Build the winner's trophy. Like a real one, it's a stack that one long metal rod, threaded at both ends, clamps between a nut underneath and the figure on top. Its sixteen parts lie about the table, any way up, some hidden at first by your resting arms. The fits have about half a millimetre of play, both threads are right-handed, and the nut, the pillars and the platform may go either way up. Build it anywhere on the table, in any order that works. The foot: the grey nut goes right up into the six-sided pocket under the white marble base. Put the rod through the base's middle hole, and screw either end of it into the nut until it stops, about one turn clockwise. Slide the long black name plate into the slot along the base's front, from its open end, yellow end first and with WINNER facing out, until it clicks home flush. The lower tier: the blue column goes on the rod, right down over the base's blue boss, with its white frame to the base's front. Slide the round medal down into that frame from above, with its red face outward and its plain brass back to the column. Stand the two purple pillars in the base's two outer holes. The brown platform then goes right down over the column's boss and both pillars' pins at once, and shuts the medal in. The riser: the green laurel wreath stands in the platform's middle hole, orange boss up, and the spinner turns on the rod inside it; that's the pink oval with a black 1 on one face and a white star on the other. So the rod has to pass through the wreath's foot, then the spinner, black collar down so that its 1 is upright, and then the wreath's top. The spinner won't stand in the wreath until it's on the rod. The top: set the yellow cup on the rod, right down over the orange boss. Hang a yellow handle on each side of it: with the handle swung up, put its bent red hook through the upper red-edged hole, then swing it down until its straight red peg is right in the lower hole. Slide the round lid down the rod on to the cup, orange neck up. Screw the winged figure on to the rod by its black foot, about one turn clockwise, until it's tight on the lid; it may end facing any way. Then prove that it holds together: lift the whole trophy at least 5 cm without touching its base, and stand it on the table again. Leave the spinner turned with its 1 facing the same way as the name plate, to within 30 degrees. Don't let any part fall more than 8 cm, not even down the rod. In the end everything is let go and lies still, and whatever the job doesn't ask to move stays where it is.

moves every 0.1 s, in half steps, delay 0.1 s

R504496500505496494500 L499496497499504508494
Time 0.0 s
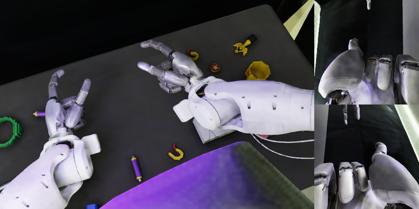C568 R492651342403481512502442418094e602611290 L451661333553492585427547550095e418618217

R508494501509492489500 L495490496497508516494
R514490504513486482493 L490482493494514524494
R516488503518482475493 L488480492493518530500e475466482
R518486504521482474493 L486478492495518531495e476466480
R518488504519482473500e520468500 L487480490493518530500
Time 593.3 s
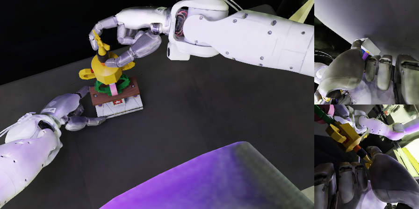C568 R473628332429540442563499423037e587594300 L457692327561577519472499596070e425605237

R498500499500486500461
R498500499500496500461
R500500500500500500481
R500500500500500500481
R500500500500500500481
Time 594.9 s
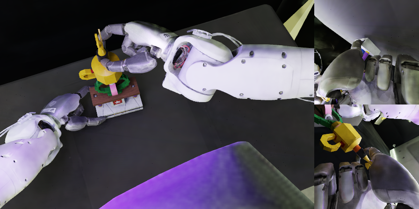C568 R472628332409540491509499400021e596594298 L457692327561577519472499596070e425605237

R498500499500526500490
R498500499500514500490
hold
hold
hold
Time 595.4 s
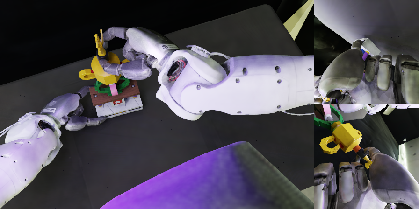C568 R472628331409540502498499400021e594594298 L457692327561577519472499596070e425605237

R500500500500500500521
R500500500500500500521
R500500500500500500518
hold
hold
hold
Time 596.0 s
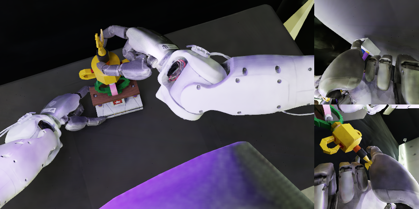C568 R472628331409540500500499400037e595594298 L457692327561577519472499596070e425605237

hold
R500500500500488500500
R498500499500478500500
R502502501500470500500
R502500501500464500500
R503500503500462500500
R501500503500462500500
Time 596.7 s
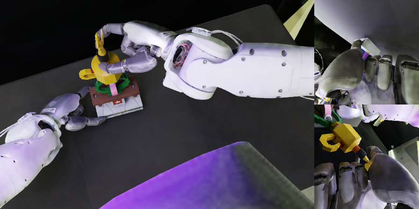C568 R472628332413541472530500405037e595594298 L457692327561577519472499596070e425605237

R500500500500462500500
R500498500500464500500
R500498500497464501500
R500500500498462499500
R500500500500466500500
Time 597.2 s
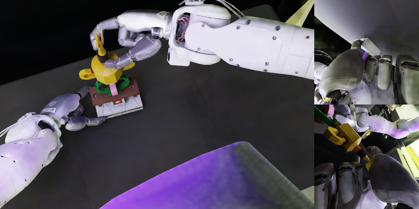C568 R473628332427540444561499420037e589594299 L457692327561577519472499596070e425605237

R498498499500472500500
R498500499500484500462
R499500497500496500462
R501500498500500500481
R500500500500500500481
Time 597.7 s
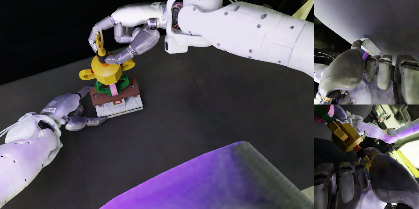C568 R472628332433540438568499427021e584594300 L457692327561577519472499596070e425605237

R499500502500500500481
R500500500500512500490
R501500498500522500490
R502502501500532500490
R502502501500536500490
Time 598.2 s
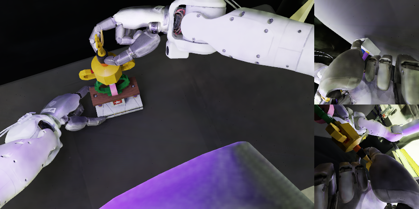C568 R472628332425541448556500417021e589594299 L457692327561577519472499596070e425605237

R502500501499538502490
R502500501499538502490
R502502501498538499490
R502502501498538499490
R501500498500538500490
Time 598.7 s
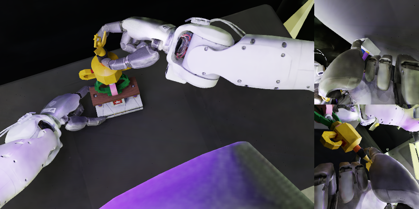C568 R472628332411540478524499403021e595594298 L457692327561577519472499596070e425605237

R501500498500538500490
R500502500500532500490
R498502499500526500490
R499502497500514500490
hold
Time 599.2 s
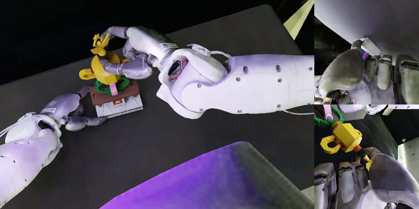C568 R472628331408540502498500400021e594594298 L457692327561577519472499596070e425605237

hold
hold
R500500500498500499521
R500500500498500499521
R500500500500500500518
hold
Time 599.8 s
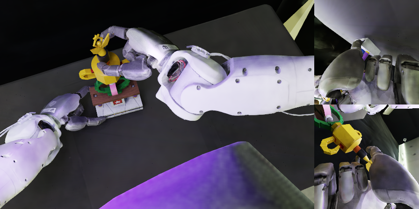C568 R472628331408540502498499400037e594594298 L457692327561577519472499596070e425605237

hold
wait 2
R500500500500490500500
R498500499500478500500
R501502503500468500500
R502500501500464500500
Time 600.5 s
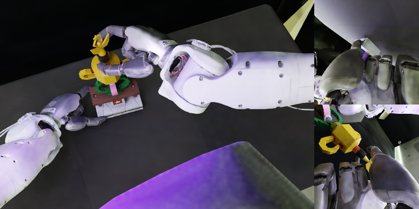C568 R472628331409540488513500401037e595594298 L457692327561577519472499596070e425605237

R504500502500464500500
R501500503500462500500
R501500503500462500500
R500500500500462500500
R500500500500462500500
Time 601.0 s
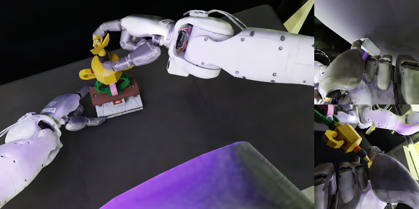C568 R473628332419540457547500412037e592594298 L457692327561577519472499596070e425605237

R499500502500462500500
R498500499500468500500
R498500499500472500500
R498500499501484498462
R499500497501496498462
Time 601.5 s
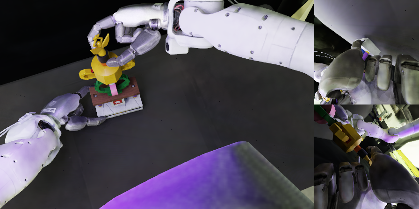C568 R472628332433540437568500427022e584594300 L457692327561577519472499596070e425605237

R500500500500500500481
R500500500500500500481
R500500500500500500481
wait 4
R500500500498512499490
R500500500498524499490
R502500501500532500490
